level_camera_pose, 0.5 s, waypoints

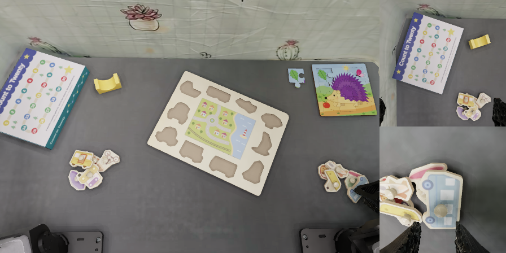R 386 591 25, -30 92 25, 64 39 -66, 33. L -323 325 187, 0 90 43, 100 0 -1, 94. Camera 627, 1 96 29, 100 -1 0
R597648256470592525564539434033 L419581297500590543600500499094

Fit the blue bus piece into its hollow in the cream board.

R598650258473592527564538434032
